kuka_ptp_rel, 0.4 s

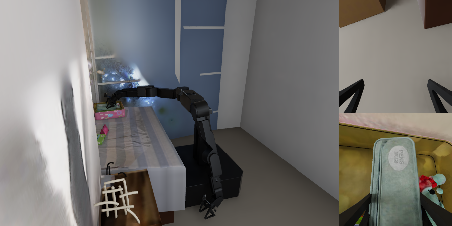R joints -83 48 80 -35 -71 18 39, 786 -536 80, 71 -7 -70, 10 -97 21, 61. L joints -8 -19 7 1 -4 0 59, 156 455 -492, 79 20 -58, 0 -95 -32, 99. Torso joints 253. Base. Camera 717 1547 796, -25 -90 -37, -96 26 0

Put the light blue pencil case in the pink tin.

R: PTP_REL {A1 0.19, A2 -0.18, A3 0.04, A4 0.20, A5 0.02, A6 0.00, A7 -0.20}
R: GRIP(25.6)
